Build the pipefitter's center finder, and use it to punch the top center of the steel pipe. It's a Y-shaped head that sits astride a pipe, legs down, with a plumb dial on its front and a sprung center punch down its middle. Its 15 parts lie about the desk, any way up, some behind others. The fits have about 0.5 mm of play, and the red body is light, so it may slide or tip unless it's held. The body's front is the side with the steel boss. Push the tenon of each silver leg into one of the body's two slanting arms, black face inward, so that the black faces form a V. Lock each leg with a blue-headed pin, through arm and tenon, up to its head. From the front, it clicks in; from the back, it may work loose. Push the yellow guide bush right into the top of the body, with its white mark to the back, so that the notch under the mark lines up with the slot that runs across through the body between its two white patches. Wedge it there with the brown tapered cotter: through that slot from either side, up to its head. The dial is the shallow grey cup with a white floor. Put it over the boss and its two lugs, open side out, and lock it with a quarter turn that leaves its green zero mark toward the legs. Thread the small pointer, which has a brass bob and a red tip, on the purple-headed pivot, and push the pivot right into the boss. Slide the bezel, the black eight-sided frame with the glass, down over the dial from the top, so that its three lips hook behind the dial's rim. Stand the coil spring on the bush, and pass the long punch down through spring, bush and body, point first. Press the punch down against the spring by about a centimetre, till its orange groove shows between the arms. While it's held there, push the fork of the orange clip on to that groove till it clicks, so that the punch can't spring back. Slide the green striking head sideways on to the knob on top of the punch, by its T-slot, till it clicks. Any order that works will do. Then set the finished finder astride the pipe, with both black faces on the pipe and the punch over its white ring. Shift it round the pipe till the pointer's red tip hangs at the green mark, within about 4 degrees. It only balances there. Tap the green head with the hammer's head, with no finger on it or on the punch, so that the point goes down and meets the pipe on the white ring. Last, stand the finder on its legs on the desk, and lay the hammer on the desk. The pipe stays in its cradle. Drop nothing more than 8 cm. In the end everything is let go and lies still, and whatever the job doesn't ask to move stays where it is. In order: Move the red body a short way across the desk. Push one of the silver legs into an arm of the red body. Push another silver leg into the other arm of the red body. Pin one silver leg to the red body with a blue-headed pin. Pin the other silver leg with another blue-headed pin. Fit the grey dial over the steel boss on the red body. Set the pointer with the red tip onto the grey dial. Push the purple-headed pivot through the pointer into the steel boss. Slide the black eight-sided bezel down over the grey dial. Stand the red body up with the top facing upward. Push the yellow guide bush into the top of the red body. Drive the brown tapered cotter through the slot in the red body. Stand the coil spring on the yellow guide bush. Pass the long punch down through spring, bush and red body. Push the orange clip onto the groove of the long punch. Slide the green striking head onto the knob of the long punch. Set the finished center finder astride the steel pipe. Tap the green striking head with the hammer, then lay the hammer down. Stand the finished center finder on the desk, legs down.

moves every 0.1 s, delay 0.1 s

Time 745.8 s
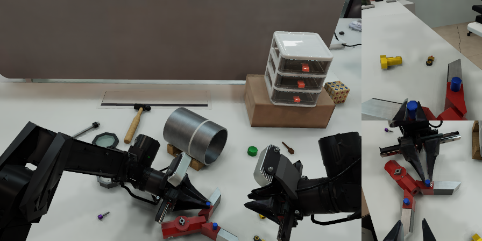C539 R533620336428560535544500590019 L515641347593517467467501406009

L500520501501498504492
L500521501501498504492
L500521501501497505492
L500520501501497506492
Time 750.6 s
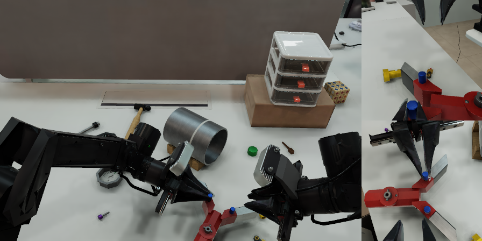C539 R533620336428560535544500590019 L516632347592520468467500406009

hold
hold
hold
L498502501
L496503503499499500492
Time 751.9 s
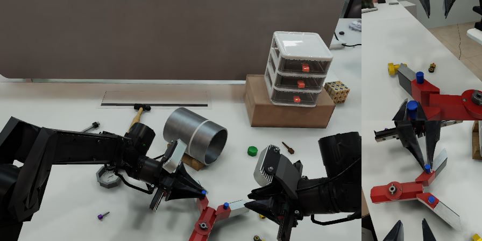C539 R533620336428560535544500590019 L512633350593518468467500405009

L493503502499500499492
L495502501
L495501501498500498492
L494502502
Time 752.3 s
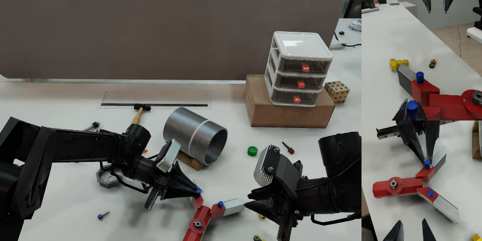C539 R533620336428560535544500590019 L510634351593517468468500405009

L494502502
L495501501
L495501501
L494502502498501498492
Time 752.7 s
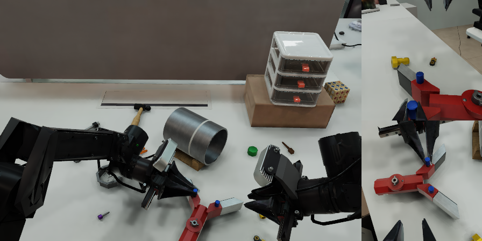C539 R533620336428560535544500590019 L508635352593517468468500405009

L493503502
L495502499
L496502499
L495502502
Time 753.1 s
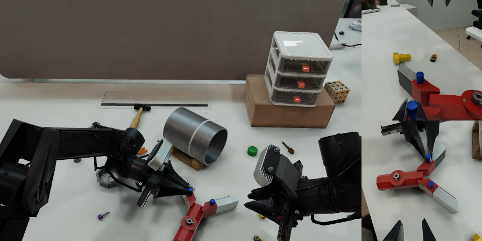C539 R533620336428560535544500590019 L506636354593515468468500405009

L496503500498500499492
L497503499
L497504500
L498505499
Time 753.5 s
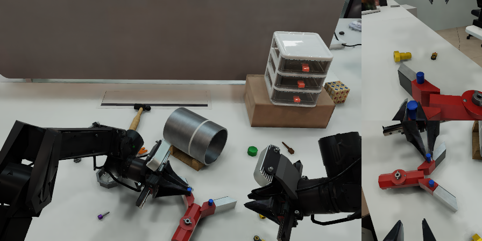C539 R533620336428560535544500590019 L505637354593515468467501406009

L499506498
L499512498
L499515498500500503492
L499517498500500504492
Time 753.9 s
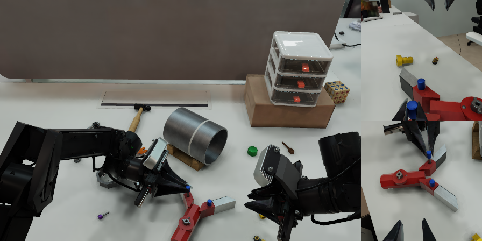C539 R533620336428560535544500590019 L504636355594509468468501405009

L499519498500500506492
L499521498499500507492
L498524498500500507492
L498523497500500508492
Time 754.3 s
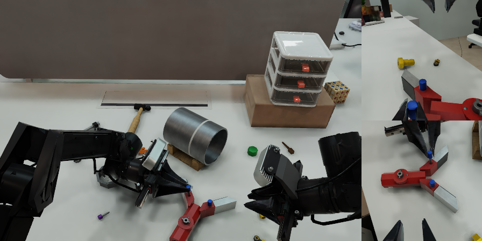C539 R533620336428560535544500590019 L504636355595506468468502405009

L498522497500500509492
L498522497500500510492
L499522497501500510492
L498522497501500510492
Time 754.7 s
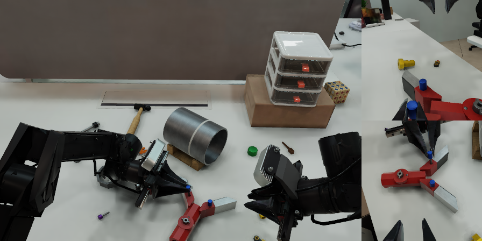C539 R533620336428560535544500590019 L504636356595504469468502405009

L499522497501501511492
L499522497501501511492
L498520497501500510492
L498519497501500509492
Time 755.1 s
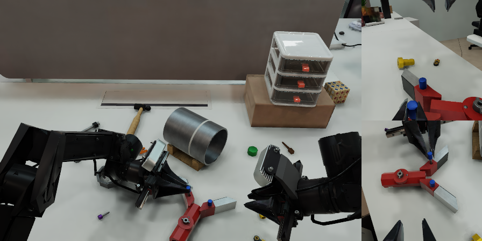C539 R533620336428560535544500590019 L504637355595505468468502405009

L500500500500500500492
hold
hold
hold
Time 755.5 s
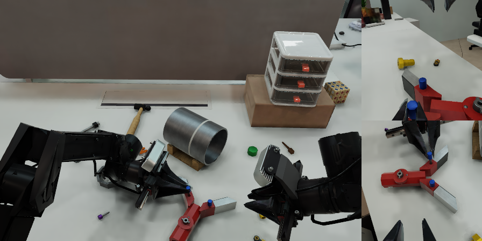C539 R533620336428560535544500590019 L504637355595505469468503405009

L502501499500500503492
L503500498500500506492
L504501498500500509492
L504501498500501510492
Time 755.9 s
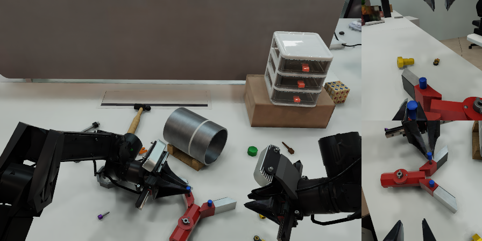C539 R533620336428560535544500590019 L505637355595508469468501405009

L503498498500501507492
L502496499500500505492
L502499500
L502501500
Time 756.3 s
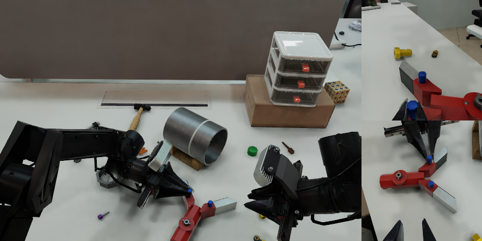C539 R533620336428560535544500590019 L505638355593516468468497405009

L501502500
L501503500
L501504500
L501506500
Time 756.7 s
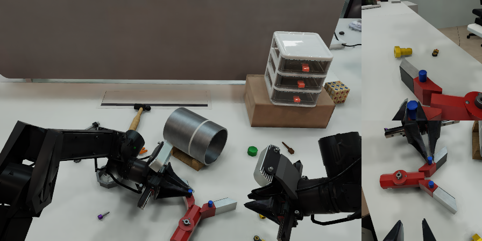C539 R533620336428560535544500590019 L505639355593516468468498405009

L501506500
L501506500
L501506500
L501508500
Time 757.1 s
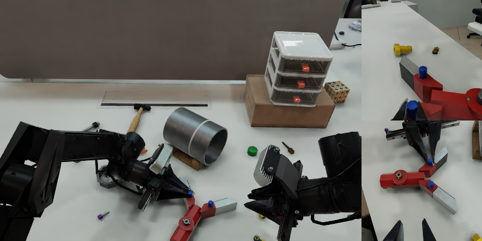C539 R533620336428560535544500590019 L506640355593516468468498405009

L500507500
L500507500
L500507500
L500507500
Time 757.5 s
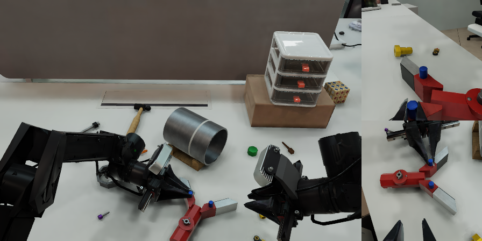C539 R533620336428560535544500590019 L506641355594514468468498405009

L500507500
L500507500
L500507500
L500506500
L499504500500500502492
L498503501499500501492
L498503501500499501514
L498503500500499501512
L498503501501500503508
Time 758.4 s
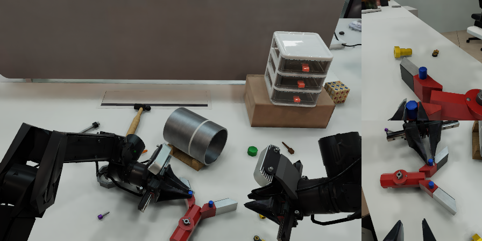C539 R533620336428560535544500590019 L506641355594512468468498405015

L499504502501500503500
L498503501
L498503501
L496503502
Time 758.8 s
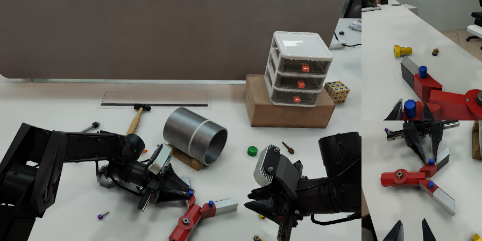C539 R533620336428560535544500590019 L506641355594514468468498405019

L494501502
L487500504
L481499507
L478497506499497503500
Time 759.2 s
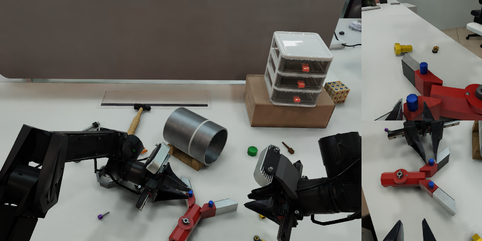C539 R533620336428560535544500590019 L503641356593515467467498406019

L480494505499495504500
L485488508498492504500
L486482510497490505500
L484481512496485509540
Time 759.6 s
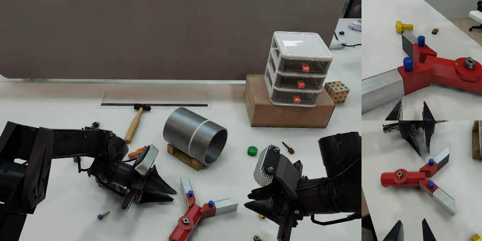C539 R533620336428560535544500590019 L495644357593525473474491404019

L482482513494481512540
L478482517493476515540
L475482517492474518528
L473482517490472519516
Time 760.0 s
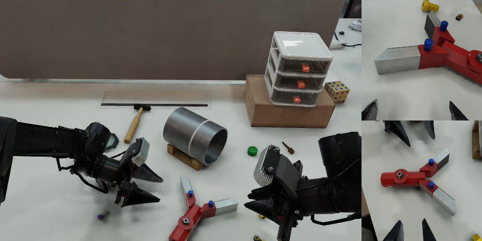C539 R533620336428560535544500590019 L486643360588546494503481402070

L471484516490471520505
L471486513490470521500
L471486511489471521500
L470486510489471521500
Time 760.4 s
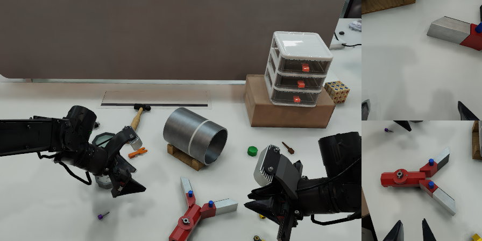C539 R533620336428560535544500590019 L473641366566573517547478415080

L470486510489471521500
L470485509490471521500
L469486508490471522500
L476489505492477517500
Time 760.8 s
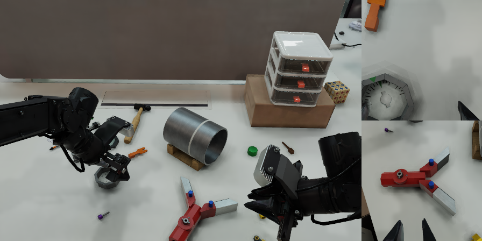C539 R533620336428560535544500590019 L460638371529593525581491442080

L483492501493483512500
L493493499496491504500
L499493499499496499500
L504494500500499497500
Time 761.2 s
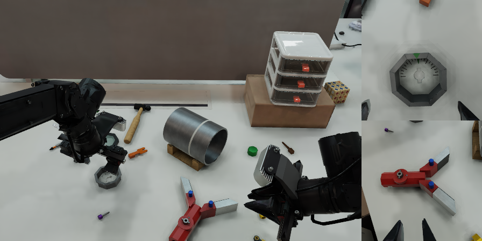C539 R533620336428560535544500590019 L452637372506597522591503460080

L506494501500500496500
L506494501500501496500
L507493501501501496500
L507493500501501496500
